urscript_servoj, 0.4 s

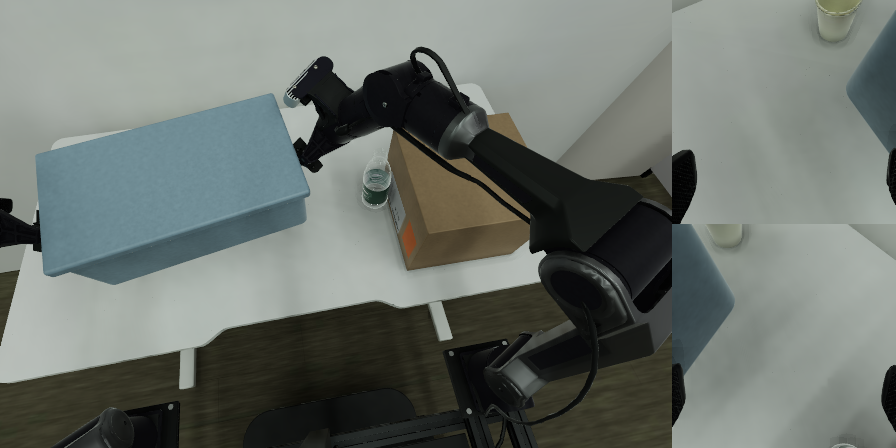R joints 27 99 -87 10 46 -22, 401 -64 252, 48 39 -79, 69 -72 6, 99. L joints 26 72 -60 -30 54 60, 321 366 255, 61 -15 -78, -35 -93 -9, 99. Camera 12 -33 688, 45 -7 -89, -16 -99 0
servoj([0.4791, 1.7283, -1.5138, 0.1663, 0.8104, -0.3843]) # right
rq_move(2) # right
servoj([0.4461, 1.2484, -1.0499, -0.5258, 0.9407, 1.0434]) # left
rq_move(1) # left

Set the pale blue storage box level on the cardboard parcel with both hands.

servoj([0.3427, 1.5651, -1.4522, 0.2513, 0.8176, -0.4651]) # right
rq_move(1) # right
servoj([0.1386, 1.1954, -1.1518, -0.3951, 0.8590, 0.6826]) # left
rq_move(0) # left
